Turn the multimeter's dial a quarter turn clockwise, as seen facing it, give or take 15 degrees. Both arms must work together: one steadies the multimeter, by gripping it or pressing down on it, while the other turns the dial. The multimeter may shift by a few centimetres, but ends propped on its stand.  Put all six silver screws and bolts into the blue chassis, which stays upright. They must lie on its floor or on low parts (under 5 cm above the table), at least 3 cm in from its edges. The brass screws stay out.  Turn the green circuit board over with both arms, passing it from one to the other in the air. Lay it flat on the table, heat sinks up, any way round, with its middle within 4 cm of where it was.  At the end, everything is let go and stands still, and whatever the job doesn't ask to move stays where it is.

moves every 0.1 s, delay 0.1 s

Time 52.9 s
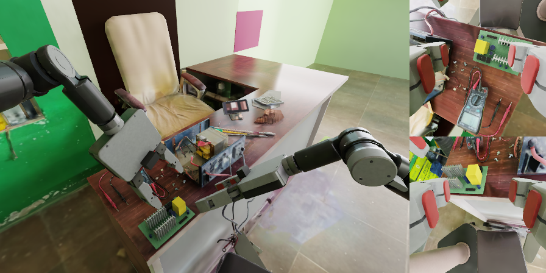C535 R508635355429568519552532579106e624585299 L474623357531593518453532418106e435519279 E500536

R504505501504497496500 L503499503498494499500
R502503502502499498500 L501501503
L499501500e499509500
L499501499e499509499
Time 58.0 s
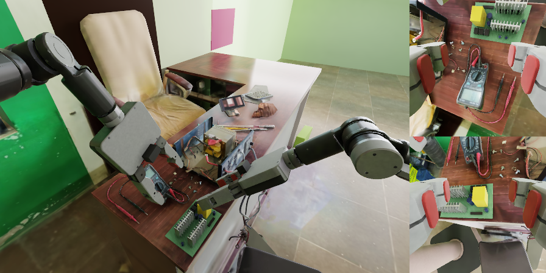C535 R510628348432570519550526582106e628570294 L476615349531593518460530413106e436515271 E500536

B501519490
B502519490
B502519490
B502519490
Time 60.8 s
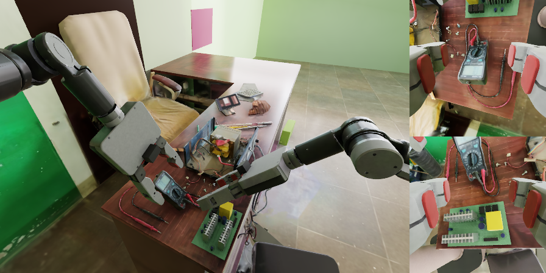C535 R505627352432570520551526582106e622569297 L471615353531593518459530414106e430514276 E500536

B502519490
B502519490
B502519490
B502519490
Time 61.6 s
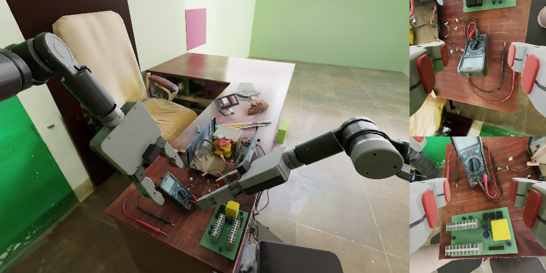C536 R506628350432570520551526582106e624571296 L473616351531593518460530414106e432516273 E500536

B502519490
B502519490
B502519490
B502519490
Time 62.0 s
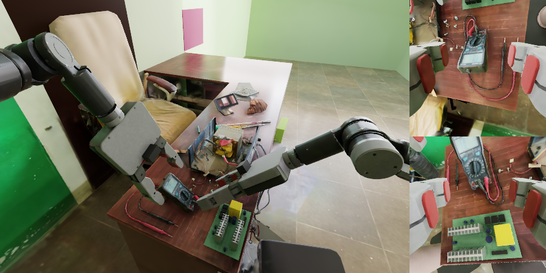C534 R506625354432570521552526581106e623567298 L472612356531593518458530414106e430512279 E500536

B502519491
B502518491
B502518490
B502518490
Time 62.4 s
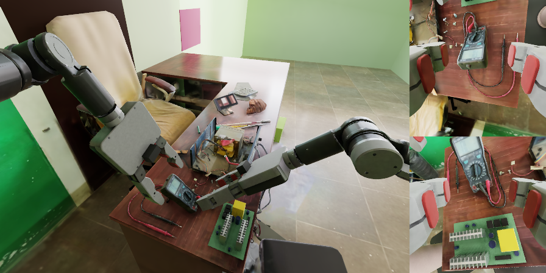C536 R504628351432570519550526582106e622570297 L470616352531593518460530413106e429515274 E500536

B502519490
B502519490
B502519490
B502519490
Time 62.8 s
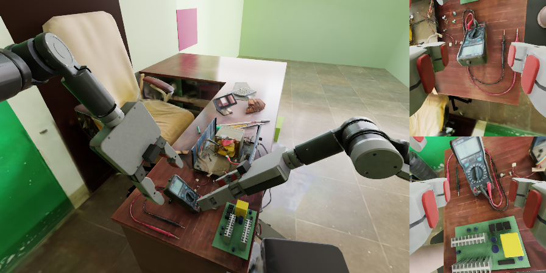C535 R506627351432570520551526582106e623569296 L472615352531593518459530414106e431515274 E500536

B502519490
B502519490
B502519490
B502519490
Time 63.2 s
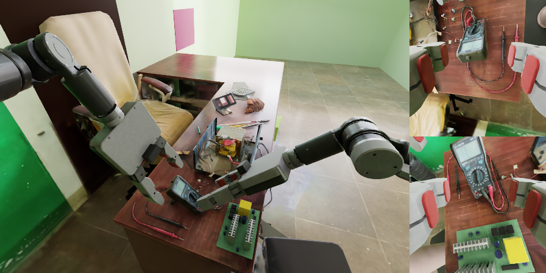C535 R505625354432570520551526582106e622567299 L471612355531593518459530414106e429512278 E500536

B502519490
B502514493
B501509496
hold
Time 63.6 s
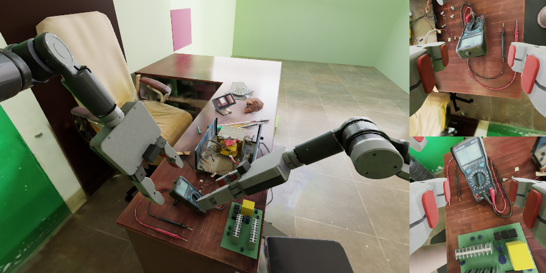C535 R500629351432570520551526582106e618571296 L466616352531593518459530414106e425516275 E500536

hold
hold
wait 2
R498503501499500500460 L503502505499497499460
R495504503498501500460 L505505510498494498460
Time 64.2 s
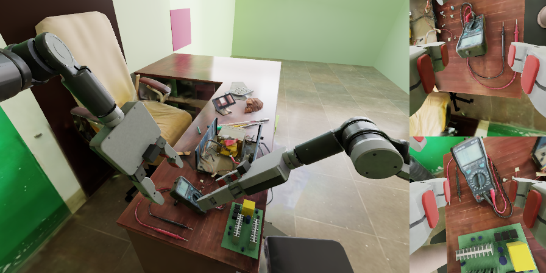C535 R501629351432571520551526582087e617572296 L467616353531593518460530414087e426517275 E500536

R494504503498501500463e487515502 L505507512498493498460
R496502501499501500468e488520500 L503505507498496499460
R495501501499501501511 L503504506498497499494
R495504501498501500500 L505505509498495498500
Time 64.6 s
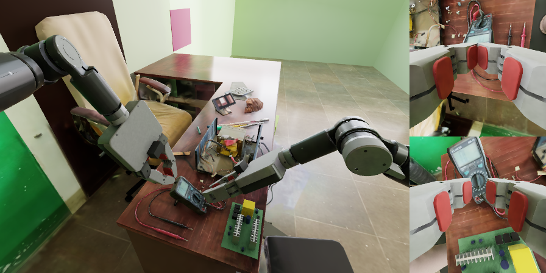C535 R499630352432571520553528580028e613575297 L468618357532593518468529410012e425521279 E500536

R495504501 L505506508498494498500
R495503501498501500500e488512500 L504505507498495498500e495507508
R496503502498501500505e487513500 L503506505e495505506
R495503501 L503508502
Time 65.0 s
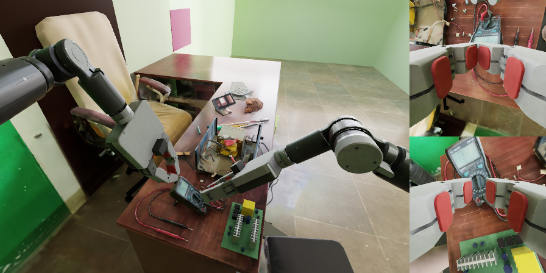C535 R497632353433572519554530579029e610578297 L470620361533593518476527407011e425525283 E500536

R496503501499501500500 L502508500
R497503501 L502507500
R497502500499501500500 L502506501
R498502500e493506500 L502504501
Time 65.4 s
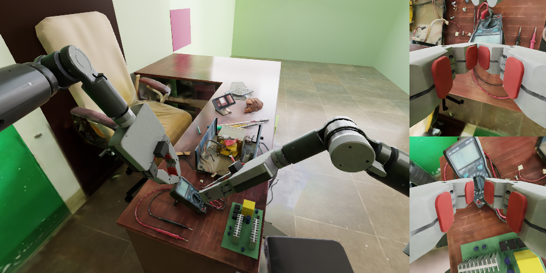C535 R496633354433572518555532577026e607579298 L470622361533593518476527407011e424526284 E500536

R497503501499500500500e492507500 L501503500
R496503500498501500500 L501503500
R496503500 L501503500
R497503501499500500505 L501502500
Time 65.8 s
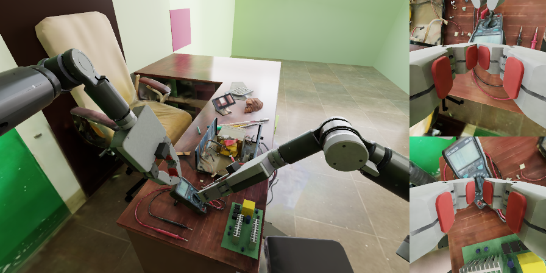C535 R494634354433572518556533576024e605580298 L471623362533593518476527407011e425527284 E500536

R498502501 L501502500
R498502501499501500500 L500502500
R498502500 L500502500e495498501
R498502500 Le495498501
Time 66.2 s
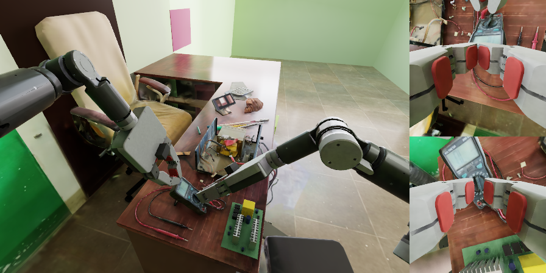C535 R494635354434573517557534575022e603580298 L471624361533593518476527407011e425527285 E500536

R498502500499500500505 L502501499
R498502500
R498501501
R498502501499501500500 L501501500
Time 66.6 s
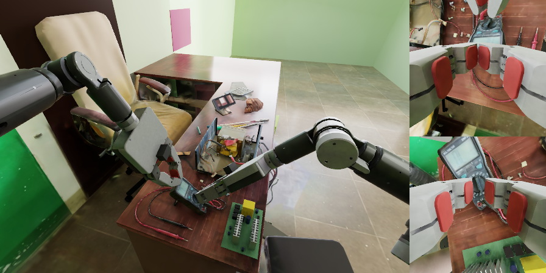C535 R493636354434573517557535574024e602580298 L472625361533593518476527407011e424527285 E500536

R498502500
R498502500 L500501500
R498502500 L500502501
R499502500499501500500
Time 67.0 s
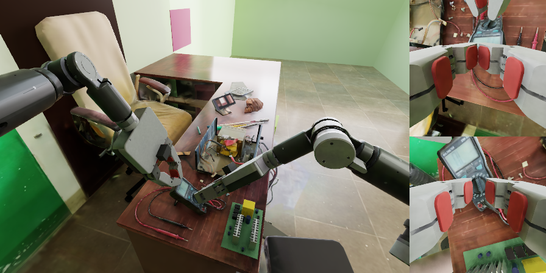C535 R492636355434573517558535574026e602580298 L472625361533593518476527407011e424527285 E500536

R499502500
R499501500500500500505
hold
hold
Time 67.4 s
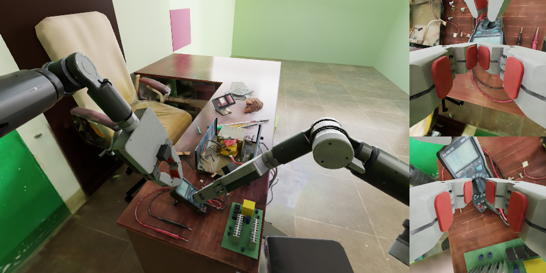C535 R492636355434573517558536573028e601580298 L472625361533593518476527407011e424527285 E500536

hold
hold
R500501500500500500505
hold
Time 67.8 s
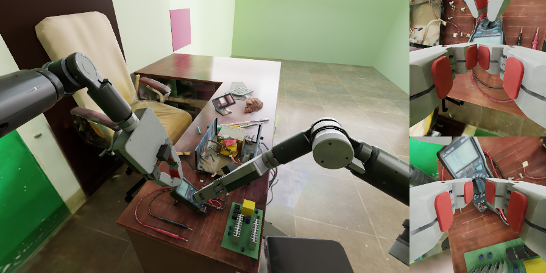C535 R492636355434573517558536573028e601580298 L472625361533593518476527407011e424527285 E500536

hold
hold
hold
R500500501500500500506
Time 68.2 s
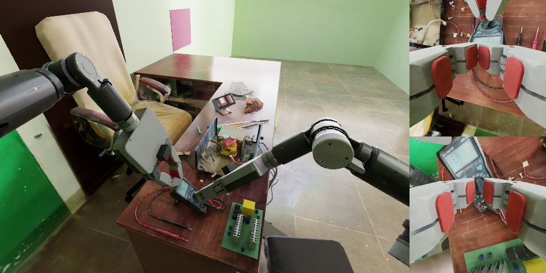C535 R492636355434573517558536573025e601580298 L472625361533593518476527407011e424527285 E500536

hold
hold
hold
hold
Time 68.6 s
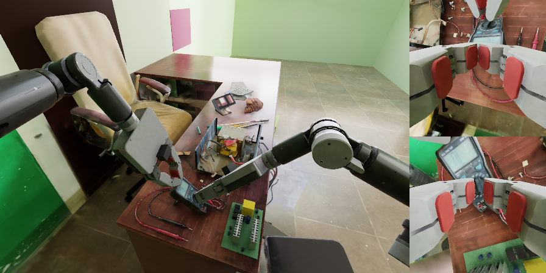C535 R492637355434573517558536573024e601580298 L472625361533593518476527407011e424527285 E500536

hold
hold
hold
hold
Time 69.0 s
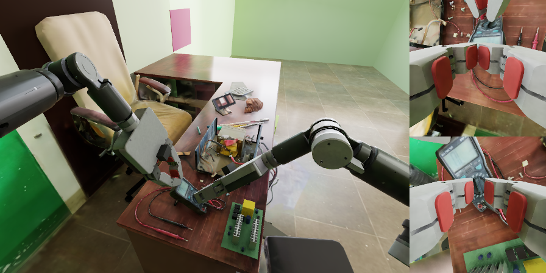C535 R492637355434573517558536573023e601580298 L472625361533593518476527407011e424527285 E500536

hold
hold
hold
hold
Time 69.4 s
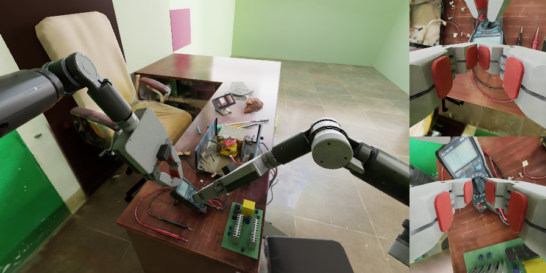C535 R492637355434573517558536573026e601580298 L472625361533593518476527407011e424527285 E500536

hold
R500501499500500500505
hold
hold
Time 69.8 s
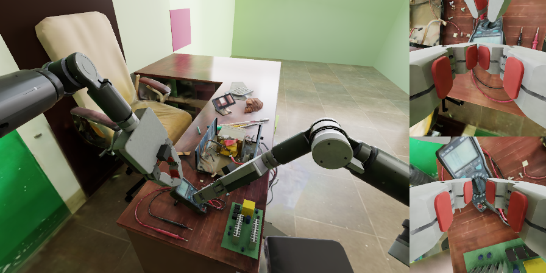C535 R492637355434573517558536573028e601580298 L472625361533593518476527407011e424527285 E500536

hold
hold
hold
hold
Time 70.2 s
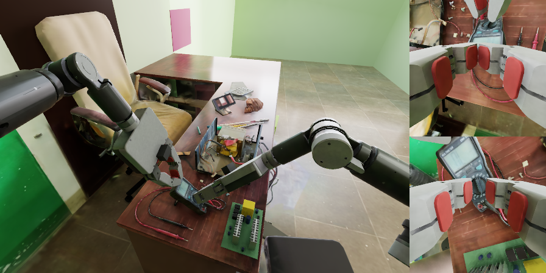C535 R492637355434573517558536573028e601580298 L472625361533593518476527407011e424527285 E500536

hold
hold
R500500500500500500505
hold
